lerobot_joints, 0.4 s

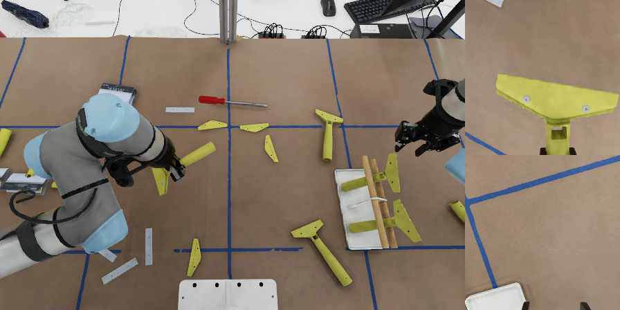R joints 60 -85 106 -93 133 51, 453 -505 130, -16 2 -99, -29 -96 2, 53. L joints -33 -119 -107 -98 -112 -193, 417 136 130, 9 -18 -98, 85 52 -1, 23. Camera 188 6 779, 36 -2 -93, -2 -100 2
{"right_j1.pos": 59.8, "right_j2.pos": -84.6, "right_j3.pos": 106.3, "right_j4.pos": -93.2, "right_j5.pos": 132.7, "right_j6.pos": 51.4, "right_grip.pos": 60, "left_j1.pos": -33.0, "left_j2.pos": -119.0, "left_j3.pos": -106.8, "left_j4.pos": -98.4, "left_j5.pos": -112.0, "left_j6.pos": -192.6, "left_grip.pos": 26}

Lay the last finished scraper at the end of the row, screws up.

{"right_j1.pos": 60.1, "right_j2.pos": -103.2, "right_j3.pos": 110.9, "right_j4.pos": -86.7, "right_j5.pos": 129.9, "right_j6.pos": 18.6, "right_grip.pos": 60, "left_j1.pos": -36.4, "left_j2.pos": -101.3, "left_j3.pos": -110.8, "left_j4.pos": -107.5, "left_j5.pos": -105.3, "left_j6.pos": -230.2, "left_grip.pos": 1}
